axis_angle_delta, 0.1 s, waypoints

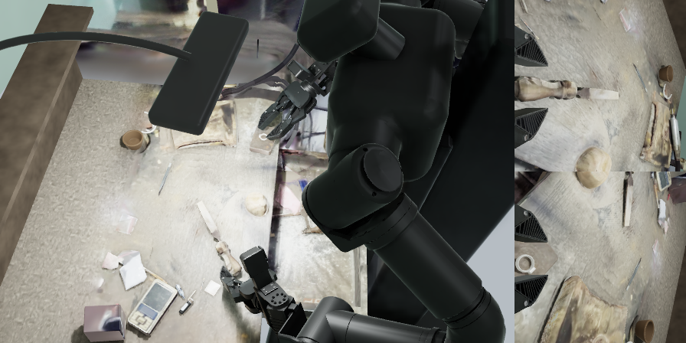R 250 -224 52, 54 61 -58, 75 -66 0, 37. L 206 184 53, 61 -55 -58, -67 -74 0, 48. Camera 25 648 1174, 15 -54 -83, -96 -28 1

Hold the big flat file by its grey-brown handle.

right position: 0.0 0.0 -0.8; rotation: -0.13 0.48 0.86 0.3; gripper: 3.7
left position: 0.2 -0.1 -0.8; gripper: 4.8
